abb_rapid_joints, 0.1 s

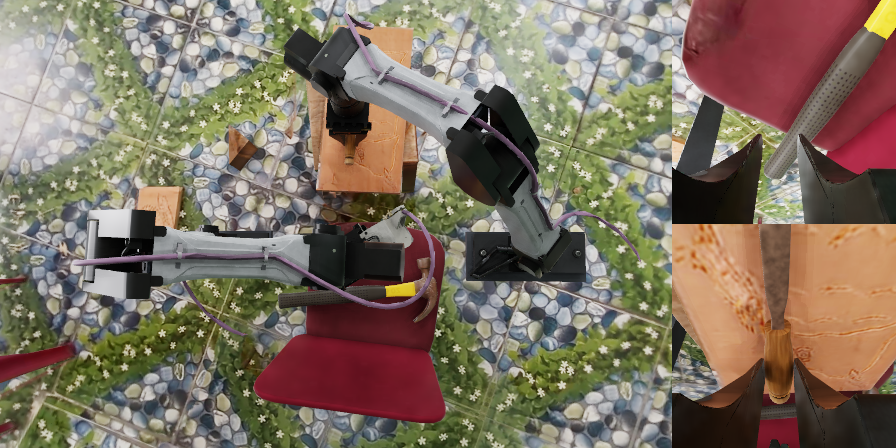R joints 53 130 110 -72 0 56, 222 37 409, -3 -4 -100, -6 -100 4, 21. L joints -93 88 54 -47 -1 -34, -28 50 411, 0 -17 -99, -85 -52 9, 26. Camera 0 5 1219, 7 7 -100, 1 -100 -7
T_ROB_R: MoveAbsJ [53.0,130.1,109.8,-72.2,-0.3,56.3], vmax, fine, tool0;
T_ROB_R: g_MoveTo 20.8;
T_ROB_L: MoveAbsJ [-92.6,88.0,54.4,-46.8,-0.5,-33.8], vmax, fine, tool0;
T_ROB_L: g_MoveTo 25.8;

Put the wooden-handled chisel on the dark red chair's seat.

T_ROB_R: MoveAbsJ [53.2,120.6,102.7,-72.6,-0.1,55.5], vmax, fine, tool0;
T_ROB_R: g_MoveTo 0.0;
T_ROB_L: MoveAbsJ [-88.1,80.4,50.5,-49.7,0.1,-38.8], vmax, fine, tool0;
T_ROB_L: g_MoveTo 25.5;
